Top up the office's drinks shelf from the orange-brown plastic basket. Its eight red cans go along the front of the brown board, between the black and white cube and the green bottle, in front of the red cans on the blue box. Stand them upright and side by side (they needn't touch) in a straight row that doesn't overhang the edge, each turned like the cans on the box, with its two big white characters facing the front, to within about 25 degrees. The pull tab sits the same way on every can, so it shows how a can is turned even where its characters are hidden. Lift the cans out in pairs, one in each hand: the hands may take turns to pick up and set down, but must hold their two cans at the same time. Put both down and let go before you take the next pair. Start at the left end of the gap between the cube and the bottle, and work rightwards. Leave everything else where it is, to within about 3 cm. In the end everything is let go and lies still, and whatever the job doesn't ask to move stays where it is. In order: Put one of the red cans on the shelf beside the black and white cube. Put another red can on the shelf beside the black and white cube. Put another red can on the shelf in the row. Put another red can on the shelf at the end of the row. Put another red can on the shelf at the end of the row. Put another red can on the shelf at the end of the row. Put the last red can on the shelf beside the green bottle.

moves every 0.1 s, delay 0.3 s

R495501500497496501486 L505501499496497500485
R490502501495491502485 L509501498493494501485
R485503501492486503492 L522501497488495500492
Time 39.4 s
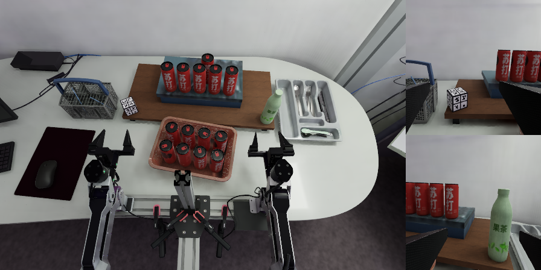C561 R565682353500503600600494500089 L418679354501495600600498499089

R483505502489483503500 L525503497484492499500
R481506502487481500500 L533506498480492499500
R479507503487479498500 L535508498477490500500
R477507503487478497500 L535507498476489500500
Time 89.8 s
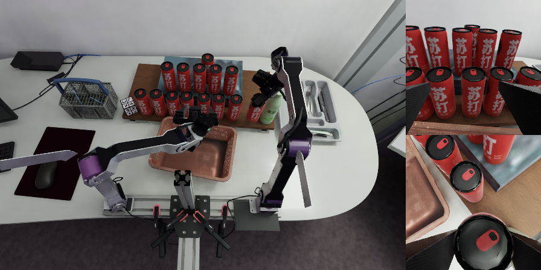C561 R558680388481597516568501574056 L494675378506533594600500493088

L430495483498501499500
R502499501 L431496483
L430495483499500498500
L431495483498500499500
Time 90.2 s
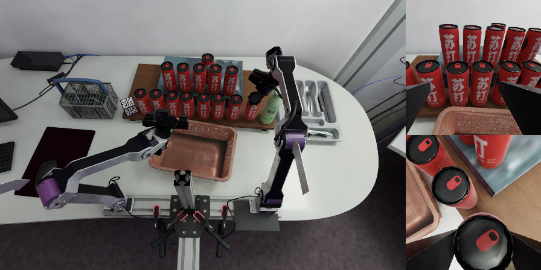C561 R557685393481597516567501574056 L467674373509537592600500491088

L437494485
L444494486501499499500
L458497489
L467497492500498500500
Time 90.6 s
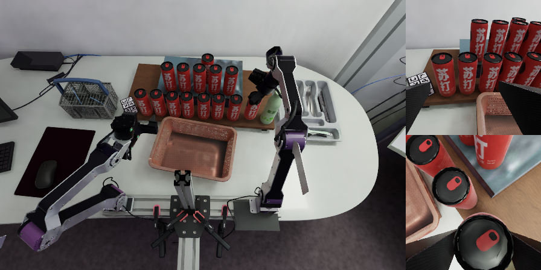C561 R557685394481597516566501575056 L441673367511542590599500488088

L484499495
L493499498
hold
hold
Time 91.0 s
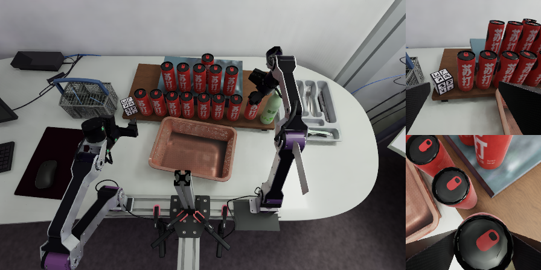C561 R557685394481597516566501575056 L426673364511542590599499488088

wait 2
R495507500
R490514500
R490518499
R490517498
R495512498
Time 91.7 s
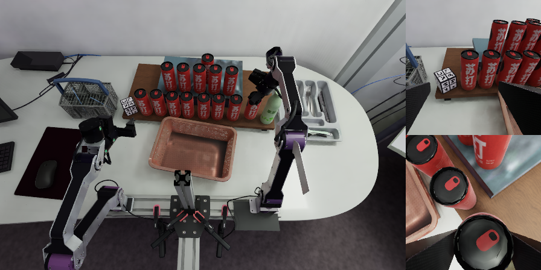C561 R557686394482597517567500575056 L425673364510542590599499489088

R497507498
R498503499
R498501499
R498500499500500500514
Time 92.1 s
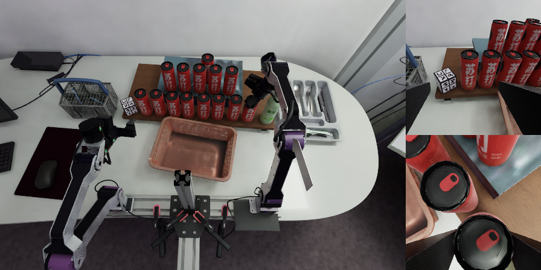C561 R555692394482597516566500575056 L425673364511542590599499489088

R498500499500500500512
R498500499500500501509
R498502499
R499503499
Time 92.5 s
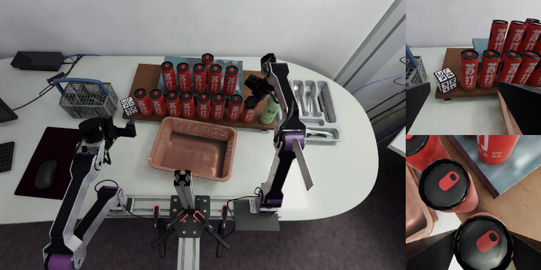C561 R555692394482597516566500575061 L425673364511542590599499489088

R499503499
R500493498
R501484498
R503471496501501500523
R505463494501502501523
